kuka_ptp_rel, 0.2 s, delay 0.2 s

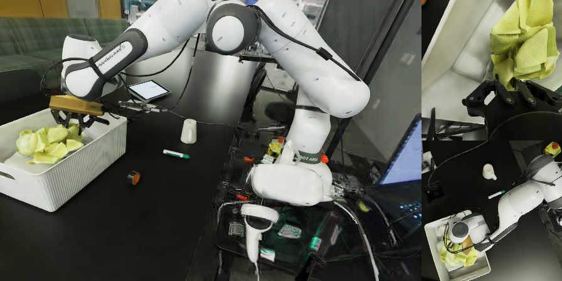R joints 17 55 -8 -76 10 147 56, 794 153 129, 27 5 -96, 74 63 24, 35. Camera 170 660 575, 18 -83 -53, -95 -29 14

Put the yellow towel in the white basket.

PTP_REL {A1 0.00, A2 -0.01, A3 0.04, A4 -0.01, A5 -0.06, A6 -0.01, A7 0.04}
GRIP(0.1)
